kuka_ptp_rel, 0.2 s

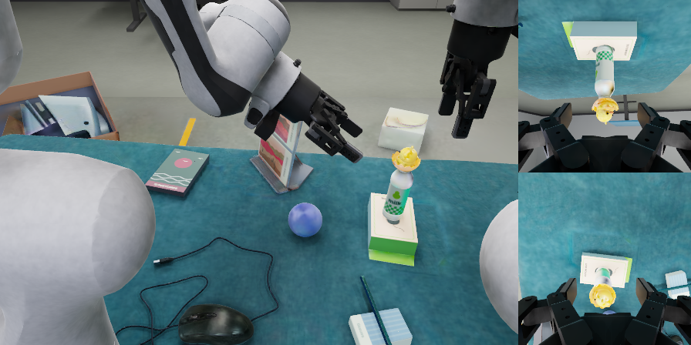R joints 1 -22 2 -149 1 126 46, 400 -227 255, -1 0 -100, -100 -3 1, 68. L joints 0 5 -24 -141 -81 130 -89, 409 -81 194, -6 -81 -58, 100 -8 0, 76. Camera -208 13 566, 80 10 -59, 12 -99 0

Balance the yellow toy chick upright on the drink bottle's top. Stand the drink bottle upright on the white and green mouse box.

END
